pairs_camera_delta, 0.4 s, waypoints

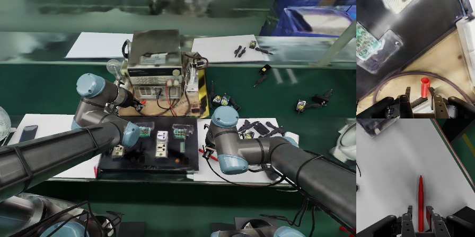R 146 155 748, 1 52 85, -56 71 -43, 29. L -186 -69 789, 28 10 95, -75 -59 29, 35. Camera 755, 0 -53 -85

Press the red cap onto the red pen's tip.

R: position x=+0 y=+10 z=+15 grip=-1 | L: position x=+4 y=-1 z=+15 rotation rx=+0.0 ry=-0.1 rz=-0.2 grip=-1
